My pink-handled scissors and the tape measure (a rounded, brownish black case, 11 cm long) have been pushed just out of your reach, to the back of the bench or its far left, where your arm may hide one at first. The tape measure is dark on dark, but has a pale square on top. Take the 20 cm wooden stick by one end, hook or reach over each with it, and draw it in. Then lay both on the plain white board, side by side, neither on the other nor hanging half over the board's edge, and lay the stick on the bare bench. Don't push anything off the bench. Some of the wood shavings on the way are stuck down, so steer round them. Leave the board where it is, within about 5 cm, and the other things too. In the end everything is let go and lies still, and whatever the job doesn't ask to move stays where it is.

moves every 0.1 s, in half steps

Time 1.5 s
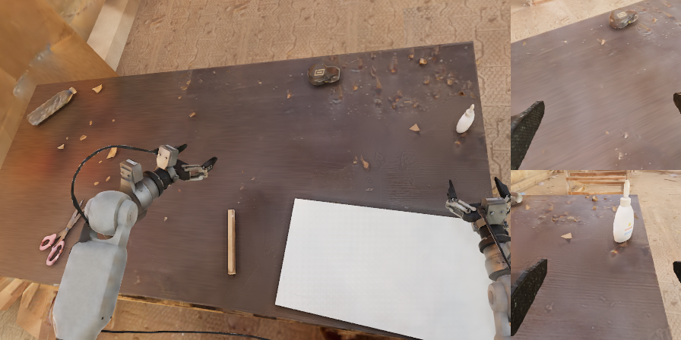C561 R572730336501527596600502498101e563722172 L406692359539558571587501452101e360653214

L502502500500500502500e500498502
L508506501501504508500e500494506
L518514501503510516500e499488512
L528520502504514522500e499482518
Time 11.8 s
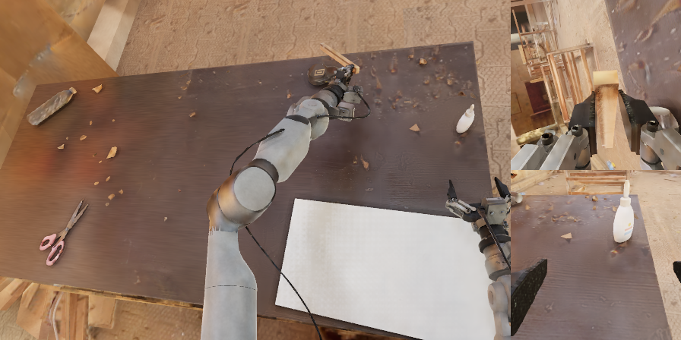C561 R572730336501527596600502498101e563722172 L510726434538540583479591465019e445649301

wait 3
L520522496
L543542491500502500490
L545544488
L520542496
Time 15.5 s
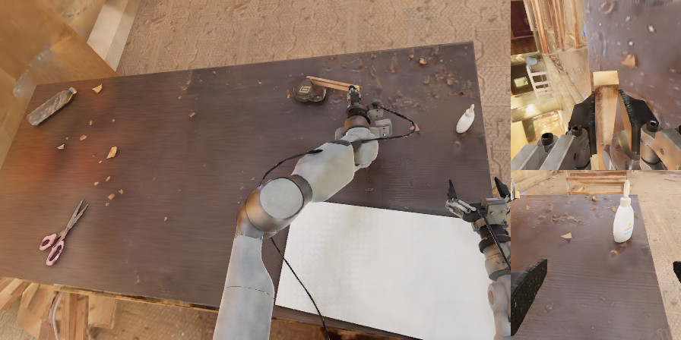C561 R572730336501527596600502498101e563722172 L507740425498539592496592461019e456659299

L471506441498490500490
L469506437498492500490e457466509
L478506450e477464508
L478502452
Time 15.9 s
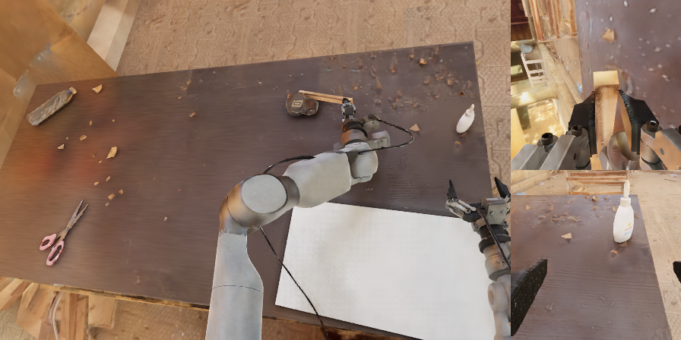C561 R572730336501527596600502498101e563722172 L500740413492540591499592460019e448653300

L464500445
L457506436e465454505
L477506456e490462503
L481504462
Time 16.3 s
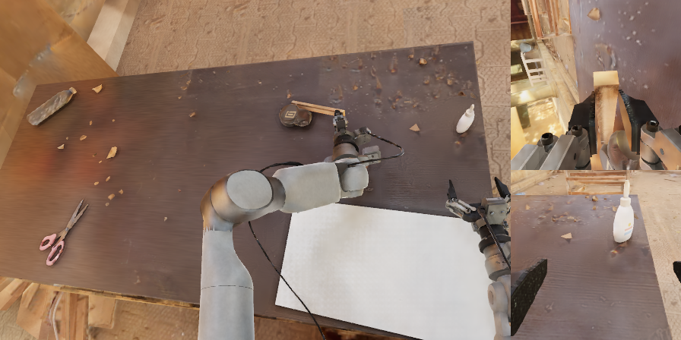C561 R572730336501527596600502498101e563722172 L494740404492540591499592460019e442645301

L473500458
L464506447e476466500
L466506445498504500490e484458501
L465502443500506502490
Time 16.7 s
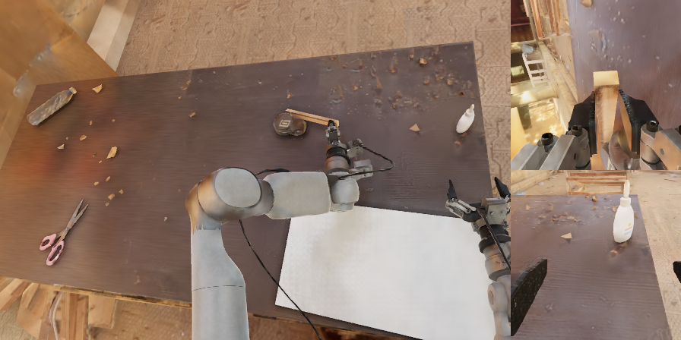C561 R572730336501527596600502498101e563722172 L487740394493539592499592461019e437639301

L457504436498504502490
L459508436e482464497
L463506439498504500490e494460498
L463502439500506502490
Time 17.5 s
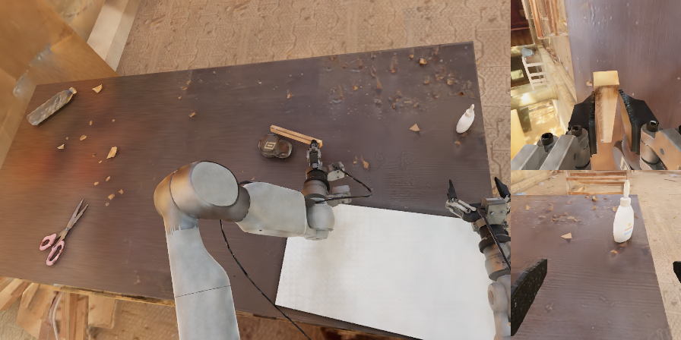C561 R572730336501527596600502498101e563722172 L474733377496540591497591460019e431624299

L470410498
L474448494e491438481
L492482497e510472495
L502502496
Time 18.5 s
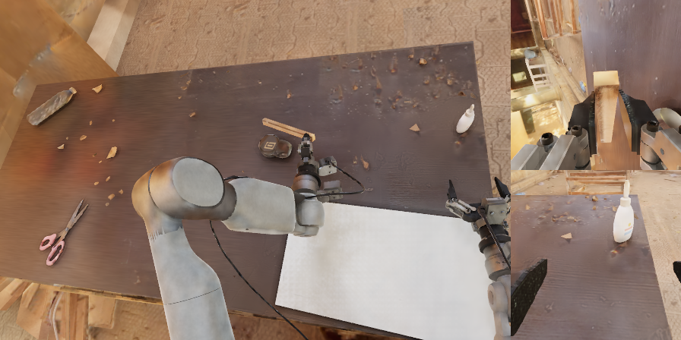C561 R572730336501527596600502498101e563722172 L470724378497540592495592460019e429613296

L468492525505504506490e486500497
L455490534507504509490e482500497
L445488540509504511490e480502496
L434488543511506515490e478502494
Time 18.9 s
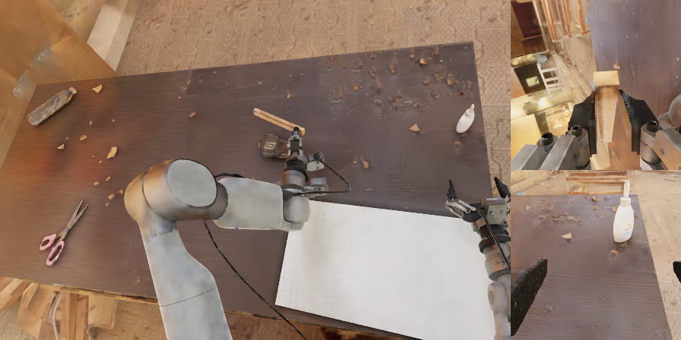C561 R572730336501527596600502498101e563722172 L462722384499534594487593466019e426614295

L424488544510506519490e474502494
L412490545510508521490e471502492
L404490544508510523490e469502491
L392492539508508527490e465502489
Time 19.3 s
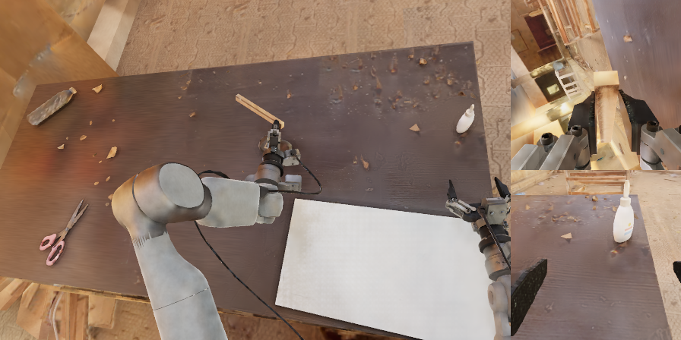C561 R572730336501527596600502498101e563722172 L446721392502528596470592473019e420614293

L385490537508510531490e465504489
L377498528505512535490e463504487
L366502521503512538490e461504485
L357508512501512542490e459506485
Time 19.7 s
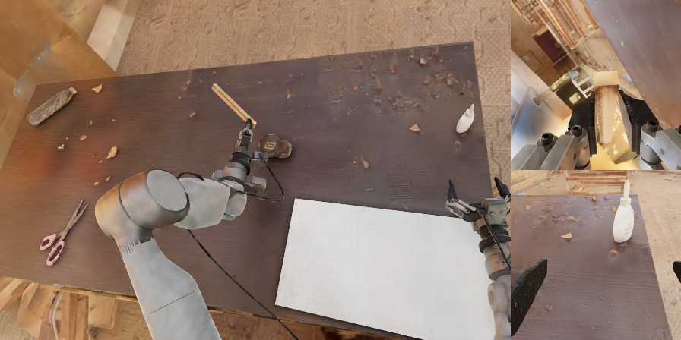C561 R572730336501527596600502498101e563722172 L423721397505527596445581481019e413615291

L349512502496512544490e459506483
L340518491492512546490e457506480
L333522478490514549490e457506480
L322526465486512551490e458508478
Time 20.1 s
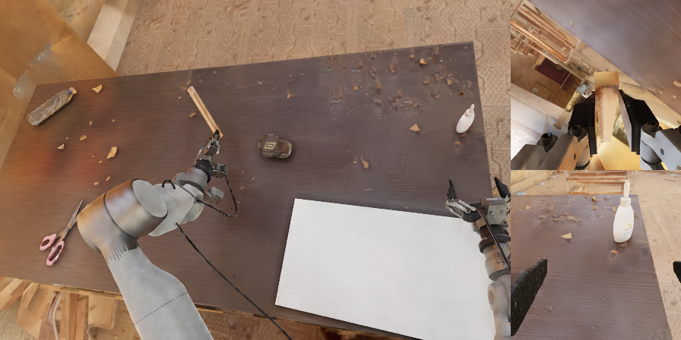C561 R572730336501527596600502498101e563722172 L392727393506535593419557484019e404616287

L315530451482512553490e458508476
L310528438480512555490e458508476
L302528424476512554490e458510474
L299528407472512554490e458510473
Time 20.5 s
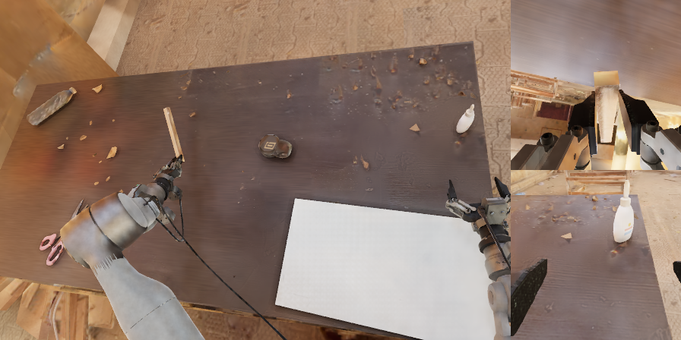C561 R572730336501527596600502498101e563722172 L360733381501550587404524487019e397617283

L294520395469510556490e460510473
L295514385467510556490e462510473
L297506375466510553490e462510471
L300496363462510553490e464510469
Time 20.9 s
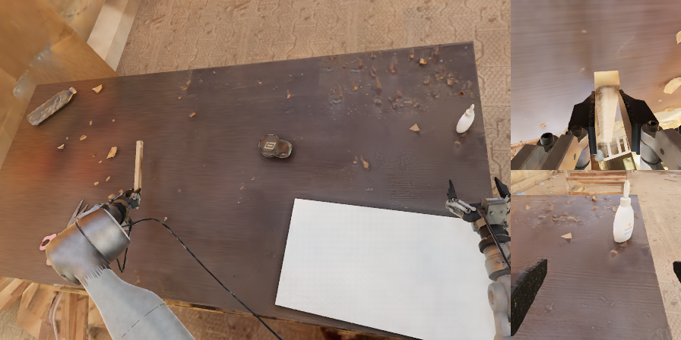C561 R572730336501527596600502498101e563722172 L315738353482569570403478497019e388620276

L307488356460510551490e466510469
L315474356460510549490e468510471
L325466355460510547490e470510471
L337456356460510545490e472510472
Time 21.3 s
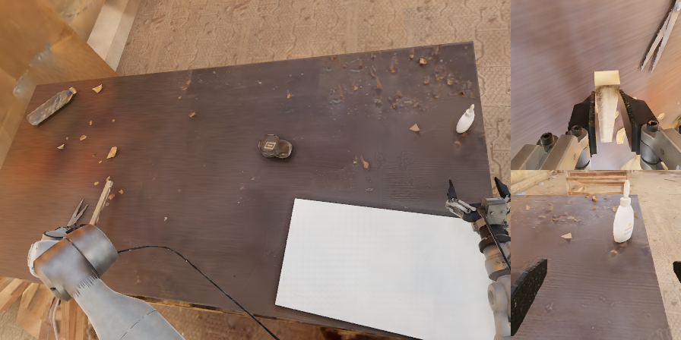C561 R572730336501527596600502498101e563722172 L279734322462578549416448517019e382622270

L349450359459508541490e474510472
L362444366459508539490e474510472
L376438377463510537490e478508472
L391436387463510531490e480508474
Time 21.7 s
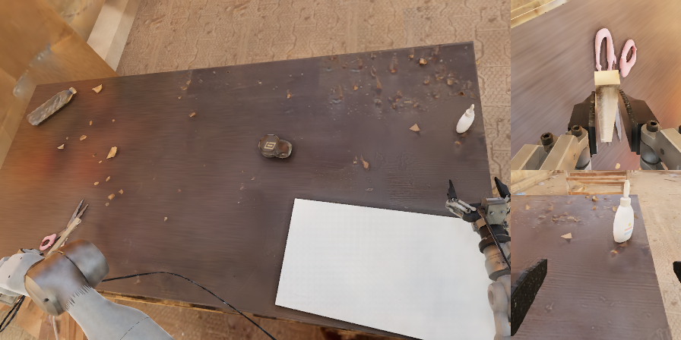C561 R572730336501527596600502498101e563722172 L252724294443577529434436540019e377624265

L404438396466508527490e482508476
L415438411468508525490e484508479
L430444420470508522490e486506481
L441448433474508520490e489506483
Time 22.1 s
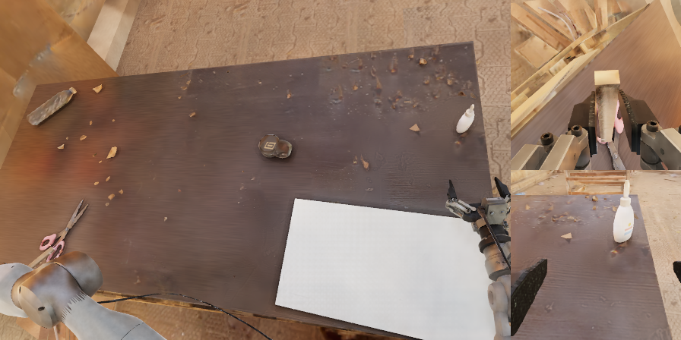C561 R572730336501527596600502498101e563722172 L236713276432572516448438558019e374625261

L452456446479506516490e491504487
L463466459483504513490e491504487
L474474472489504509490e495504492
L485484487496502504490e496502496
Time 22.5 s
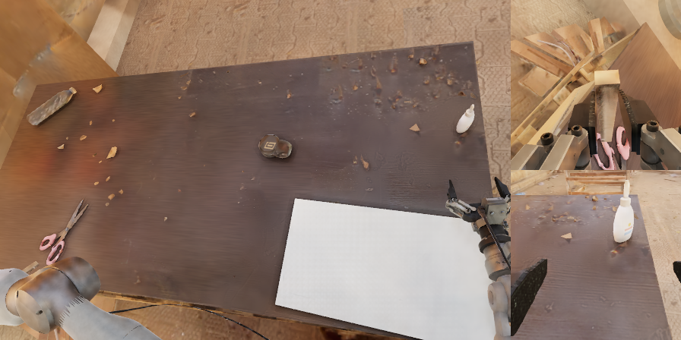C561 R572730336501527596600502498101e563722172 L230707268427568510454441566019e373626259

L493492493e498502496
L496498500
hold
hold
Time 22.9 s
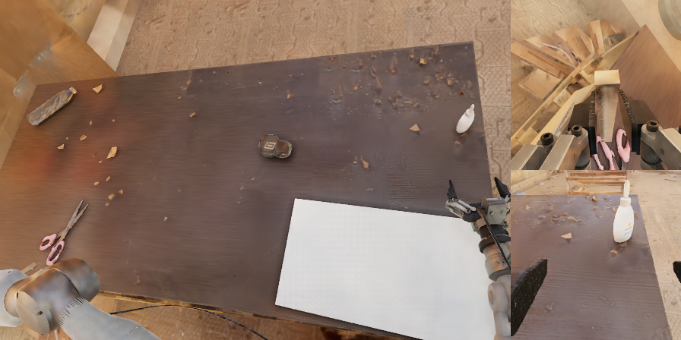C561 R572730336501527596600502498101e563722172 L229706268427568510454441566019e372626259

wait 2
L507512515
L514522529
L517526539
L517528539
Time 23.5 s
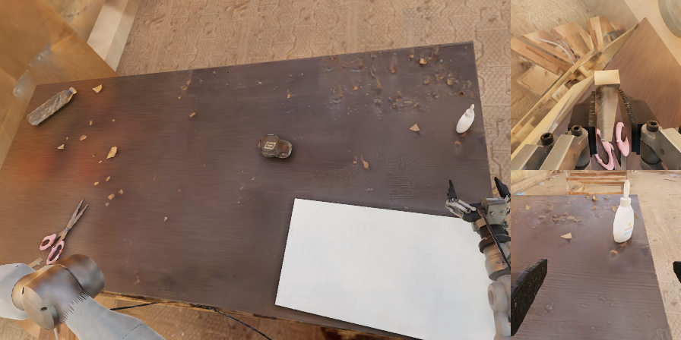C561 R572730336501527596600502498101e563722172 L232710273427568510454441566019e373628261

L517530536
L517530538
L511534533
L508538529
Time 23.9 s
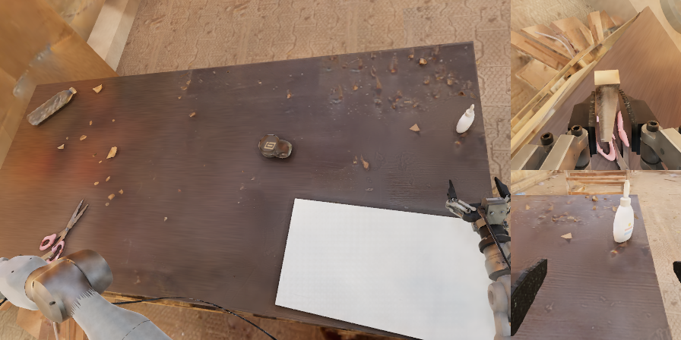C561 R572730336501527596600502498101e563722172 L234717280427568510454441566019e375631263

L503528516
L500516504
L512506499
L526502502
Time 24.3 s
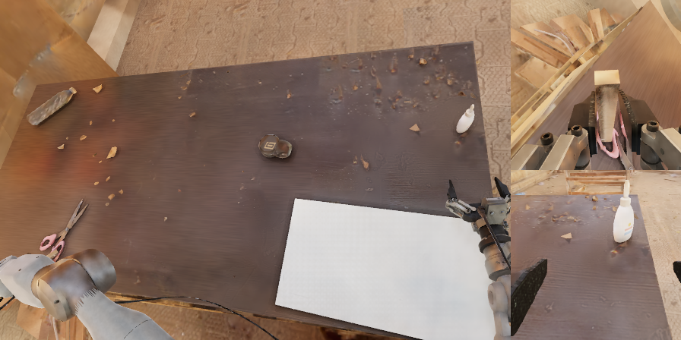C561 R572730336501527596600502498101e563722172 L236720282427568510455441567019e376632265

L550500506498502500490
L566500505
L562504501500502498490
L563504495500502498490
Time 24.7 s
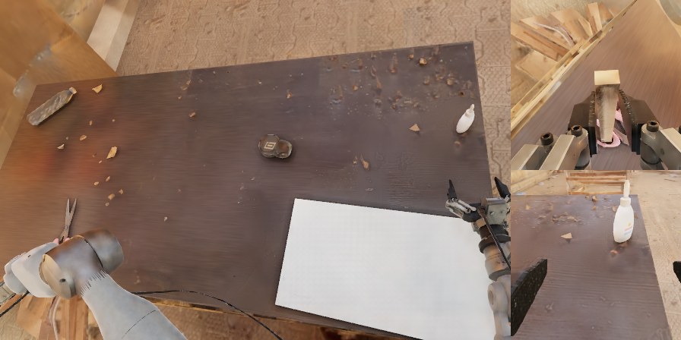C561 R572730336501527596600502498101e563722172 L247719284427567512456440567019e383624273

L569504492498502500490
L564504499
L565504495498502498490
L569502494
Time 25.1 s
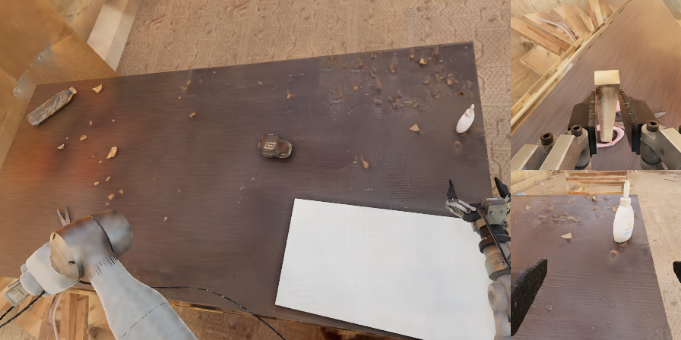C561 R572730336501527596600502498101e563722172 L260719284427567513458441569019e392618279

L563502493500502498490
L563502493
L569500488498502500490
L565502493
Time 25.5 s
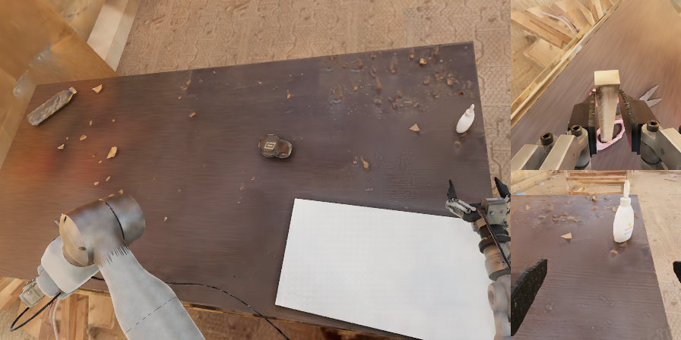C561 R572730336501527596600502498101e563722172 L273719284428567515459441570019e400613283

L563504487498502500490
L569504486
L565504485500502498490
L565504485
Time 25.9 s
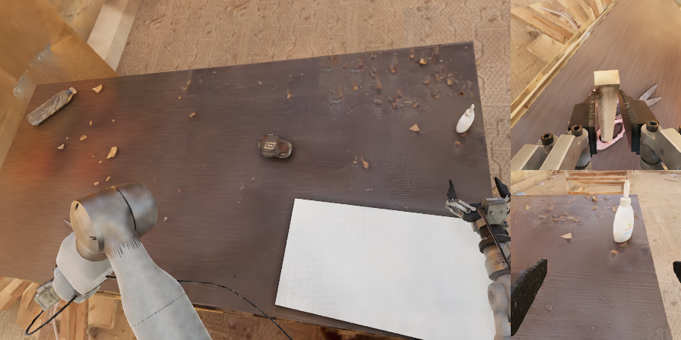C561 R572730336501527596600502498101e563722172 L285719283428567517461440570019e408609286

L572504482498502498490
L565504485
L564504483500502498490
L572504480
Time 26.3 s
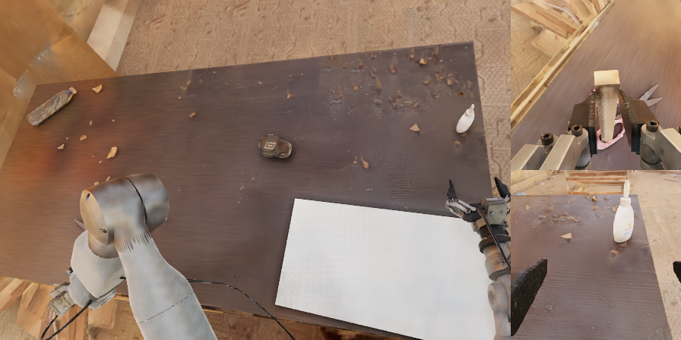C561 R572730336501527596600502498101e563722172 L298719280428567518462440571019e415605288

L566506479498502498490
L564504479
L570504476498502500490
L564504477
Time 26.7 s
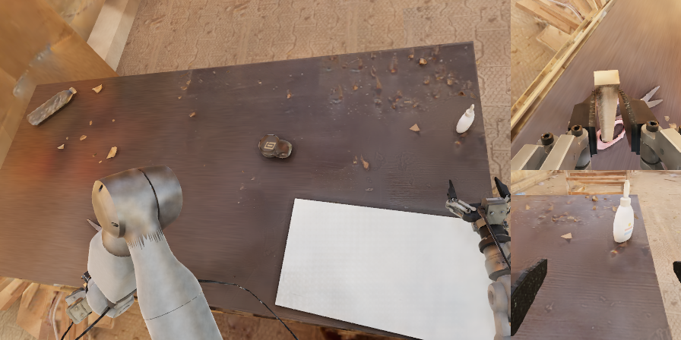C561 R572730336501527596600502498101e563722172 L310719277428567519464440572019e422603290

L564504475498502498490
L570504474
L564504475
L534484475
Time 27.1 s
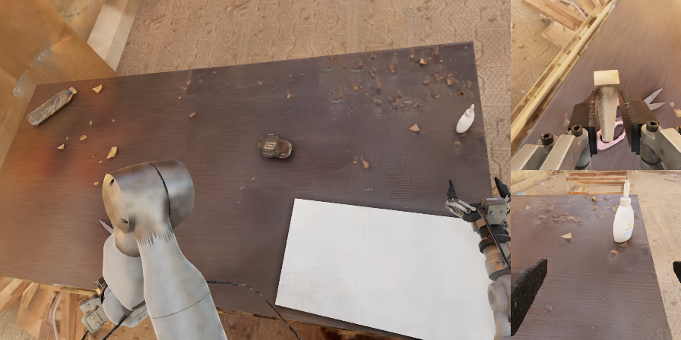C561 R572730336501527596600502498101e563722172 L321719273429567520464441572019e428600290

L512462475
L500438480
L499428488e523440468
L498452494e510456475
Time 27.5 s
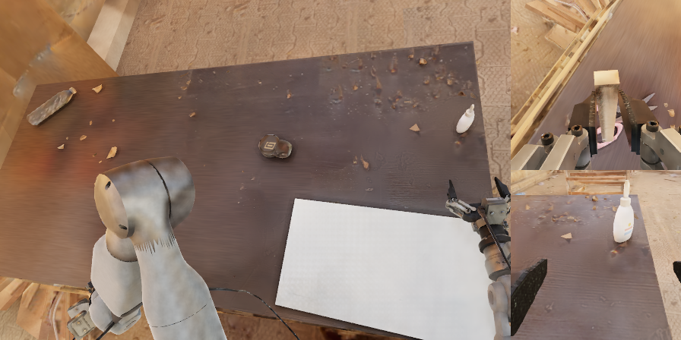C561 R572730336501527596600502498101e563722172 L322709270429568519464442573019e432592286

L498480498
hold
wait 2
L496502502504498498490e488496495
L485516511518488495490e458486478
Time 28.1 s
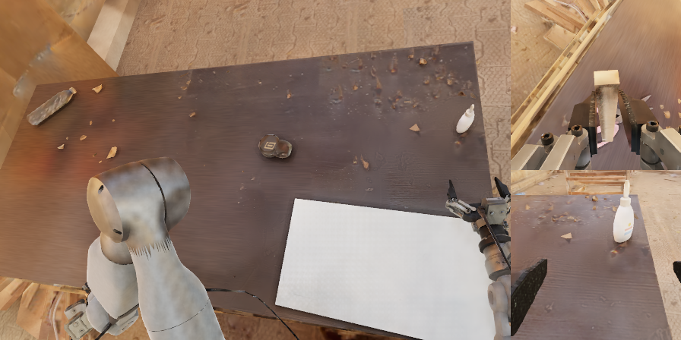C561 R572730336501527596600502498101e563722172 L322708270429568520462440570019e429589283

L470534528535472489490e417474457
L466554547550460480490e385468430
L470570572563452471490e363476409
L483584591569444462490e350492389
